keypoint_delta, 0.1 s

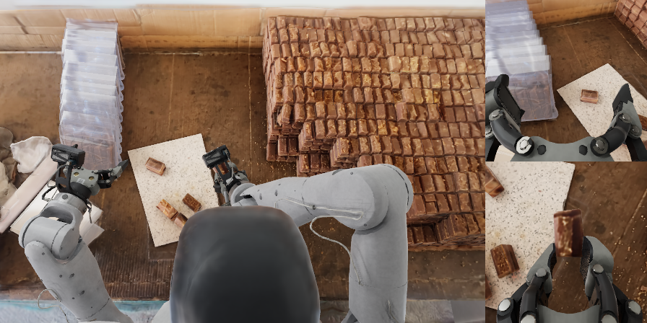R -50 1024 392, -37 67 64, 87 0 50, 31. L -352 884 391, 25 26 93, 97 0 -26, 121. Camera 1112, 1 92 39, 100 -1 0

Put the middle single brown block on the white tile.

R479502523499500492473500486
